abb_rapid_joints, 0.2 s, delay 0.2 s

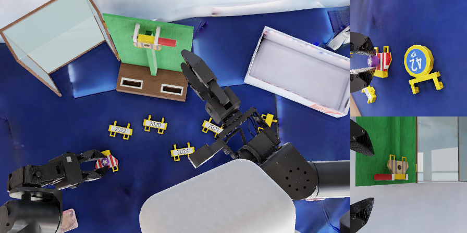R joints -27 -53 80 -140 60 53 1, 431 -26 319, 87 49 0, 0 0 100, 79. L joints 29 32 7 -118 158 -11 71, 258 220 29, 13 -57 -81, 99 16 5, 21. Camera 151 33 1132, 18 -3 -98, -15 -99 0
T_ROB_R: MoveAbsJ [-27.2,-52.6,80.5,-139.8,60.3,53.0,0.8], vmax, fine, tool0;
T_ROB_R: g_MoveTo 79.4;
T_ROB_L: MoveAbsJ [29.3,31.7,6.6,-118.2,158.2,-10.9,70.6], vmax, fine, tool0;
T_ROB_L: g_MoveTo 21.2;

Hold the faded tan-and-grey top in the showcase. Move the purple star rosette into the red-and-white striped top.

T_ROB_R: g_MoveTo 79.9;
T_ROB_L: MoveAbsJ [29.6,31.3,6.5,-117.4,157.9,-10.0,69.5], vmax, fine, tool0;
T_ROB_L: g_MoveTo 10.0;
